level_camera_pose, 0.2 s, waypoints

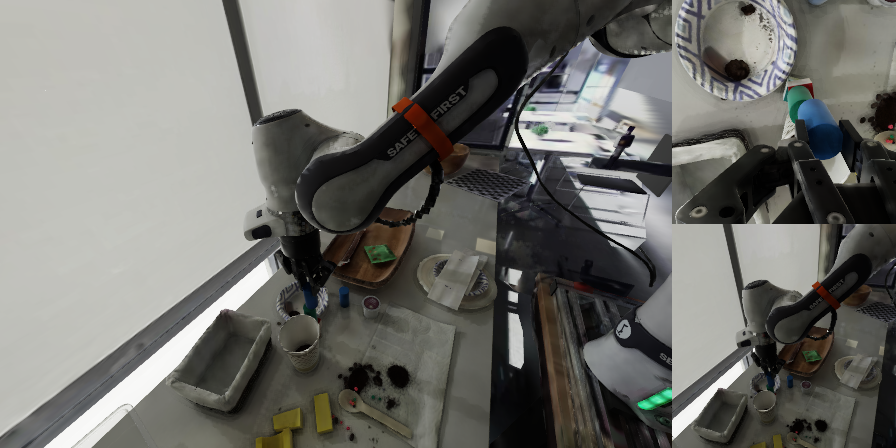R -80 393 347, 1 100 0, 87 -1 -49, 29. Camera 579, -3 56 83, 100 6 0
R480598337501600500587499451029

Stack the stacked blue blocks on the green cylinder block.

R479599337501600500587499451000
